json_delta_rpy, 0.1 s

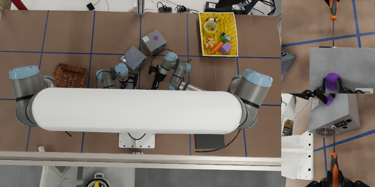R 284 -105 64, -57 38 -73, 76 -10 -65, 24. L 320 99 99, 1 0 -100, -99 17 -1, 27. Camera -147 -9 1627, 25 -1 -97, 1 -100 1

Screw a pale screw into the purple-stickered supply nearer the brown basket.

{"right": {"position": {"x": -0.4, "y": 0.6, "z": 0.7}, "rotation": {"roll": -1.0, "pitch": -6.0, "yaw": -0.1}, "grip": 0.00}}
